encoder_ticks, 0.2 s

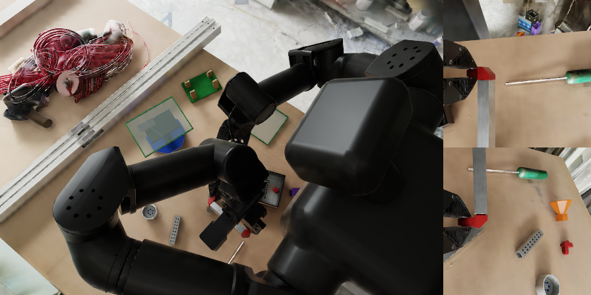R joints -37 -27 62 -122 -51 72 16, 209 118 77, -22 64 -74, 93 -8 -35, 12. L joints -104 22 -119 -139 -47 -63 -33, 70 129 133, -32 11 -94, 94 -7 -33, 12. Camera 137 185 964, 17 -22 -96, -79 -62 0
1628,1742,2751,659,1467,2865,2228,12,868,2293,699,466,1511,1333,1676,12

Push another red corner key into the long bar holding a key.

1628,1741,2751,657,1464,2865,2230,0,868,2293,699,467,1510,1333,1675,0
